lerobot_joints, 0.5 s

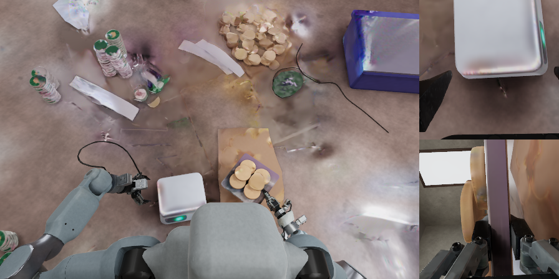R joints -79 51 -7 60 112 -8 -61, 321 -245 128, 85 53 -8, -6 -5 -100, 19. L joints 88 -14 -26 -104 -16 6 56, 299 307 243, 7 -50 -86, -99 -14 0, 101. Camera 23 45 1485, 40 -1 -92, -1 -100 1
{"right_j1.pos": -79.4, "right_j2.pos": 50.6, "right_j3.pos": -7.1, "right_j4.pos": 59.8, "right_j5.pos": 112.1, "right_j6.pos": -7.9, "right_j7.pos": -61.0, "right_grip.pos": 18, "left_j1.pos": 88.4, "left_j2.pos": -14.5, "left_j3.pos": -26.3, "left_j4.pos": -103.7, "left_j5.pos": -15.6, "left_j6.pos": 6.0, "left_j7.pos": 55.6, "left_grip.pos": 100}

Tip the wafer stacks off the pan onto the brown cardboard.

{"right_j1.pos": -81.7, "right_j2.pos": 49.4, "right_j3.pos": -3.4, "right_j4.pos": 62.4, "right_j5.pos": 116.4, "right_j6.pos": -2.7, "right_j7.pos": -49.4, "right_grip.pos": 0, "left_j1.pos": 88.4, "left_j2.pos": -14.5, "left_j3.pos": -26.3, "left_j4.pos": -103.7, "left_j5.pos": -15.6, "left_j6.pos": 6.0, "left_j7.pos": 55.6, "left_grip.pos": 100}
